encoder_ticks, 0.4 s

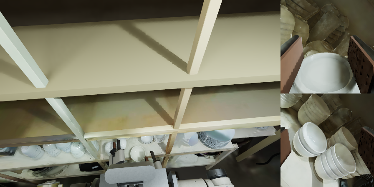R joints -94 65 -109 96 -80 -138, 274 -97 191, 97 17 -19, 25 -58 78, 66. L joints 72 68 -110 -111 -93 44, 397 153 183, 100 6 -5, 8 -73 68, 44. Camera -61 -37 1289, 66 -3 -75, -7 -100 -3
982,2787,805,3143,1139,478,66,2866,2818,801,787,995,2552,44

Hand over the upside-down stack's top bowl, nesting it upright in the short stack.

984,2779,800,3140,1162,521,51,2876,2816,805,808,1036,2353,0
